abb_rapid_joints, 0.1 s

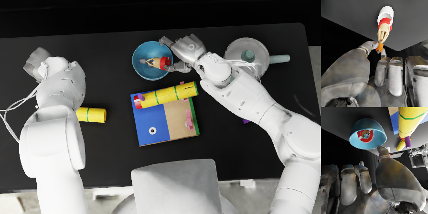R joints 80 -34 0 69 -101 -8 -3, 615 -48 138, 30 43 -85, -93 -7 -37, 68, tips -65 -52 201, -62 -132 200, -30 -76 98, -10 -80 92, 9 -86 81. L joints 129 -3 -92 74 23 -23 -29, 610 325 179, 22 -1 -97, 36 93 7, 14, tips -42 85 189, -43 109 191, -25 80 96, -5 82 91, 13 87 82. Camera 124 27 1283, 26 -3 -96, -11 -99 0
T_ROB_R: MoveAbsJ [80.5,-33.6,0.2,69.3,-101.0,-8.0,-3.4], vmax, fine, tool0;
T_ROB_R: g_MoveTo 68.0;
T_ROB_R: Set_thumb [-64.9,-51.6,200.8];
T_ROB_R: Set_index [-61.7,-132.2,200.3];
T_ROB_R: Set_middle [-30.1,-76.1,98.2];
T_ROB_R: Set_ring [-9.9,-80.0,91.6];
T_ROB_R: Set_little [9.1,-86.1,81.0];
T_ROB_L: MoveAbsJ [129.0,-3.1,-92.5,74.5,22.9,-22.7,-28.5], vmax, fine, tool0;
T_ROB_L: g_MoveTo 14.2;
T_ROB_L: Set_thumb [-41.6,84.9,189.0];
T_ROB_L: Set_index [-43.4,109.2,191.2];
T_ROB_L: Set_middle [-24.9,80.0,96.4];
T_ROB_L: Set_ring [-5.0,81.8,91.4];
T_ROB_L: Set_little [13.4,87.1,81.5];

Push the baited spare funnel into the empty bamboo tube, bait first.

T_ROB_R: g_MoveTo 69.9;
T_ROB_R: Set_thumb [-64.9,-51.8,200.8];
T_ROB_R: Set_index [-61.4,-131.7,200.3];
T_ROB_R: Set_middle [-30.1,-76.0,98.3];
T_ROB_L: MoveAbsJ [129.1,-3.8,-92.3,74.6,22.8,-22.0,-27.6], vmax, fine, tool0;
T_ROB_L: g_MoveTo 8.6;
T_ROB_L: Set_thumb [-41.6,84.7,189.1];
T_ROB_L: Set_middle [-24.8,79.9,96.5];
